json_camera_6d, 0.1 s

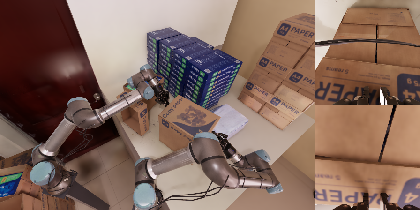R 347 183 921, -70 -71 -5, -64 66 -38, 20. L 73 2 1067, 52 84 14, 65 -50 57, 20. Camera 1120, 0 -67 -74
{"right": {"position": [0.347, 0.183, 0.921], "rotation": [-0.306, 0.237, 0.922, -0.642, 0.664, -0.384], "gripper": 0.020}, "left": {"position": [0.073, 0.002, 1.067], "rotation": [-0.549, 0.202, 0.811, 0.652, -0.503, 0.567], "gripper": 0.020}}

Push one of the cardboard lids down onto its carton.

{"right": {"position": [0.347, 0.191, 0.938], "rotation": [-0.341, 0.273, 0.899, -0.647, 0.626, -0.435], "gripper": 0.020}, "left": {"position": [0.077, 0.015, 1.080], "rotation": [-0.575, 0.224, 0.787, 0.654, -0.453, 0.606], "gripper": 0.020}}
